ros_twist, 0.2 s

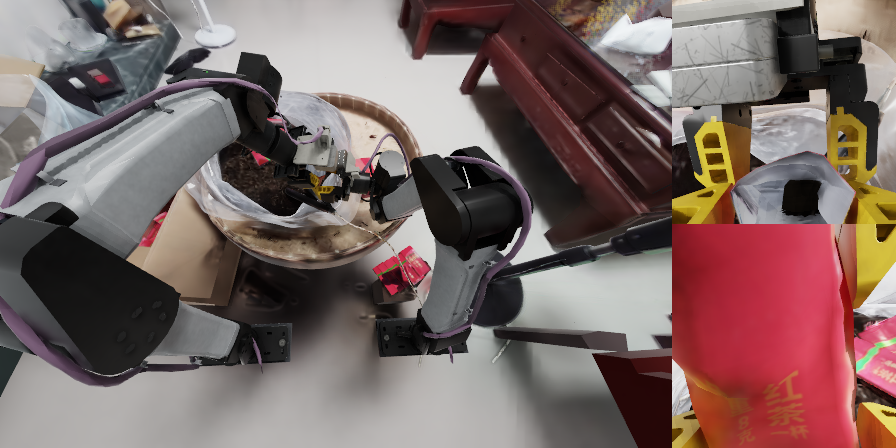R 381 32 555, 16 99 2, 97 -16 21, 56. L 359 32 613, 17 -58 -79, -93 18 -33, 45. Camera 49 8 981, 42 -4 -91, -4 -100 2

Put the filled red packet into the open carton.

right_twist: {linear: {x: -0.007, y: 0.007, z: 0.002}, angular: {x: 0.00, y: -0.01, z: 0.04}}
right_gripper: {position: 0.080}
left_twist: {linear: {x: -0.007, y: 0.004, z: -0.003}, angular: {x: 0.01, y: 0.02, z: 0.00}}
left_gripper: {position: 0.040}
